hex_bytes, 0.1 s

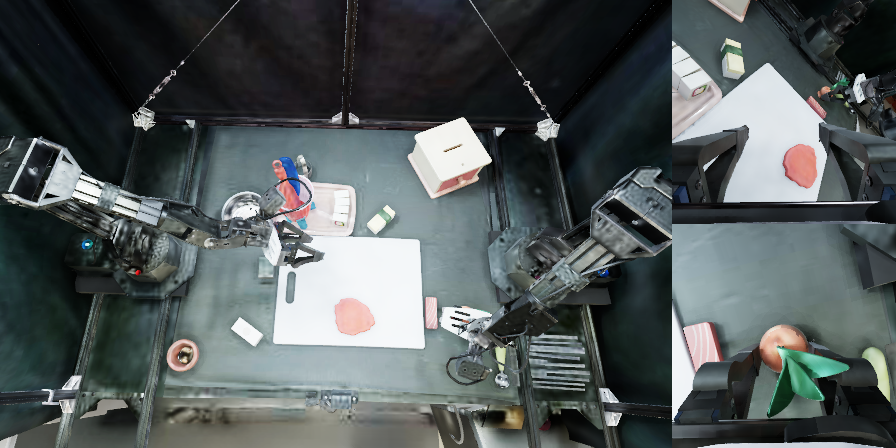R 324 946 134, 7 97 24, 96 0 -28, 43. L -37 814 266, 89 45 5, 36 -61 -71, 66. Camera 967, 1 93 37, 100 -1 0

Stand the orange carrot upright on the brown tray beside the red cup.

81880076780080080096680080080080080080002B
